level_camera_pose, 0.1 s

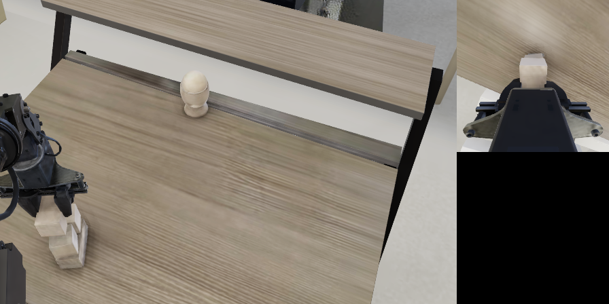R -215 492 318, -1 100 0, 100 0 8, 29. Camera 590, 0 77 63, 100 0 0
R446623330499600500600500508029

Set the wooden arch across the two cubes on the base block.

R446625330500600501600500509000
